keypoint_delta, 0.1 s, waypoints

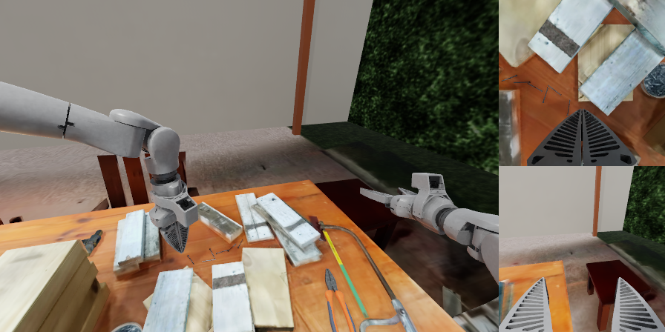R 457 399 588, 0 32 95, 100 0 0, 119. L -209 484 422, -2 100 -1, -63 -2 -77, 0. Base. Camera 589, 0 45 89, 100 1 0

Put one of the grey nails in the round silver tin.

R500500499505500501496499500 L501500511499501499499501499 B500500501
